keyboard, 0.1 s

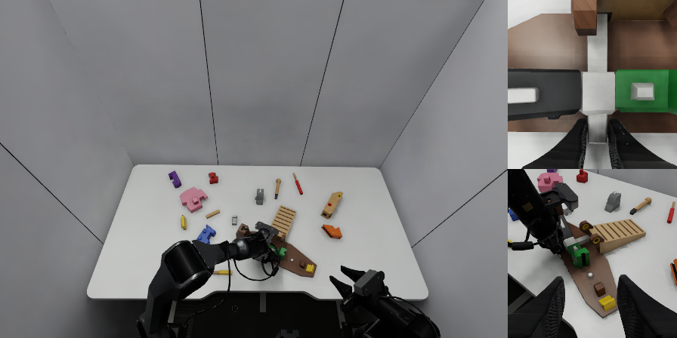R 259 753 236, -55 44 71, 79 0 61, 36. L 52 941 366, 11 96 24, 91 0 -41, 14. Camera 970, 2 77 63, 100 -2 0

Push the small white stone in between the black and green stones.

R> x1 L> s1 x14
